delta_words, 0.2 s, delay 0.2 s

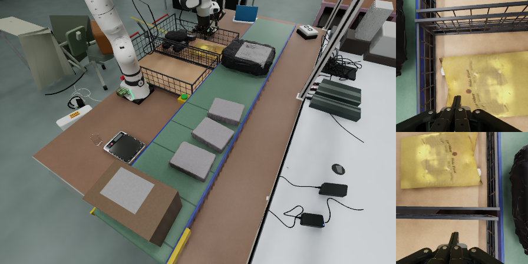R 43 590 1229, 12 97 21, 88 -1 -47, 0. L 127 592 1438, -1 98 -17, -87 8 49, 0. Camera 872, -1 80 60, 100 1 0

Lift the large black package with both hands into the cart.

R right 81 up 10 near 86 tipnear 3 ccw 1 tipleft 2 L right 107 up 9 near 53 tipaway 5 ccw 1 tipleft 4 close 1
